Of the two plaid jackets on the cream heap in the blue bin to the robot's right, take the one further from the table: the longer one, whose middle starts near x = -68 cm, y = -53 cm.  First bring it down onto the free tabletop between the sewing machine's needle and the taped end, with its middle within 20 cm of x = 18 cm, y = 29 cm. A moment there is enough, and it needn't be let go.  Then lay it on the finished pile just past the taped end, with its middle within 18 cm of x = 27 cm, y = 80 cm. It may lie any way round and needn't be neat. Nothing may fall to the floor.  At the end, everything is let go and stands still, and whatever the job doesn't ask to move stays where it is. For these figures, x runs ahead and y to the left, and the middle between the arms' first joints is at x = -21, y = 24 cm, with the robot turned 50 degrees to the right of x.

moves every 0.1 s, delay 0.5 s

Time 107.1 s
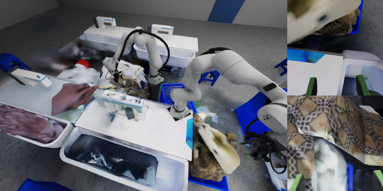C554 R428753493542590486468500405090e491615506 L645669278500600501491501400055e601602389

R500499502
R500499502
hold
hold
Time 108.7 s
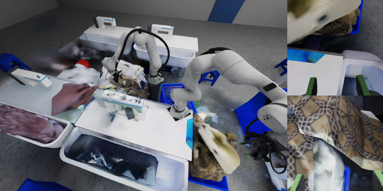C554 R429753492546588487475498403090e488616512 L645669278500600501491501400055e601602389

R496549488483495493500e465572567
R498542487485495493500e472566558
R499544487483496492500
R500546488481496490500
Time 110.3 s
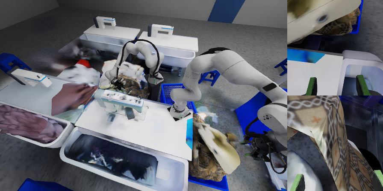C554 R432802491567564462487460409090e467680562 L645669278500600501491501400055e601602389

R507516484
R508515485
R507514485
R507514485
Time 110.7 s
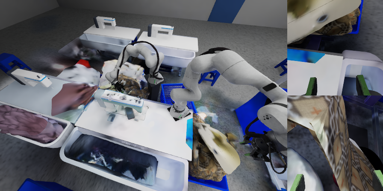C554 R432806491567564463488460409090e468687562 L645669278500600501491501400055e601602389

R507512486e500517496
R507510486e500515496
R507507486
R507506486
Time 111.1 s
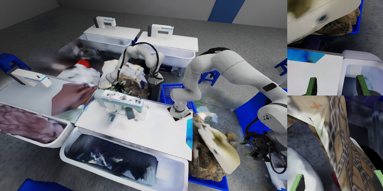C554 R432809490567564461486459410090e468691562 L645669278500600501491501400055e601602389

R508505487
R507504489
R505503493
R502502496
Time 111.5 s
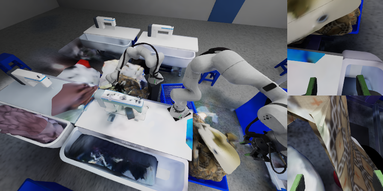C554 R432811490567564462487460409090e468693562 L645669278500600501491501400055e601602389

hold
hold
R499499502
R499499502
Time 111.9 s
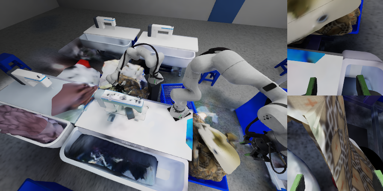C554 R434812487568562461486459410090e468695562 L645669278500600501491501400055e601602389

R500499502
R500499502
hold
hold
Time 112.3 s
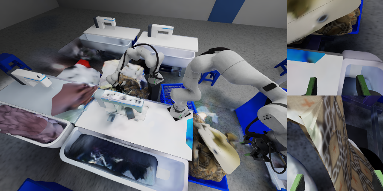C554 R434812486568562461486459410090e468696562 L645669278500600501491501400055e601602389

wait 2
R504503500
R508507498
R512511496
R516515495
R516517494
R514517492
R511516491499502502500
R507513491498502502500
R506512491498503502500
R506512491498503502500
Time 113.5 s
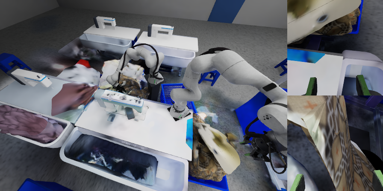C554 R437814487570562464488461409090e468696561 L645669278500600501491501400055e601602389

R508513492499503502500
R509513491499503501500
R507511492498503501500
R504509492498503502500
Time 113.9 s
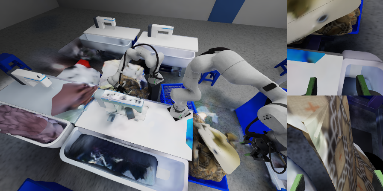C554 R439816486570562464488461409090e468697561 L645669278500600501491501400055e601602389

R502508493498503502500
R502507493498502502500
R502507494498502502500
R502507493498502502500
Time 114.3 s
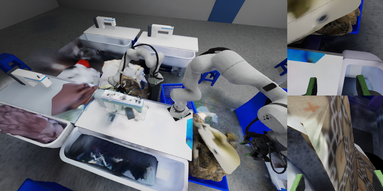C554 R441818485570562464488461409090e468697561 L645669278500600501491501400055e601602389

R503506494498502501500
R502504496
R501501499
hold
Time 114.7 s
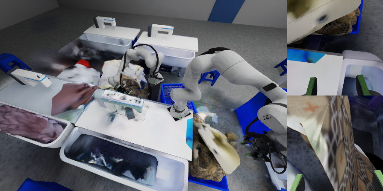C554 R441819485569563464488461409090e469698561 L645669278500600501491501400055e601602389

hold
hold
hold
hold
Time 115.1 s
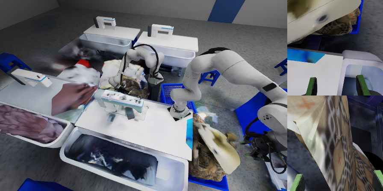C554 R442820483568563462487460410090e469699562 L645669278500600501491501400055e601602389

hold
R503502498
R507504496
R509507495
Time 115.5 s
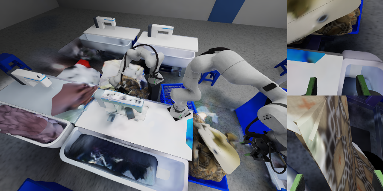C554 R442820483568562462486459410090e469699562 L645669278500600501491501400055e601602389

R510508495
R510510496
R511511497
R511513498
R512514498
R511514499
R510513500e498501497
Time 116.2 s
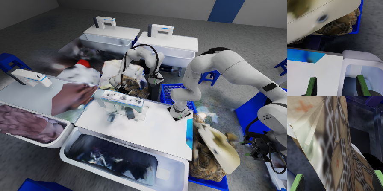C554 R443820482568562462487458410090e469699562 L645669278500600501491501400055e601602389

R510513501e498501497
R509513501
R509513502
R509512502
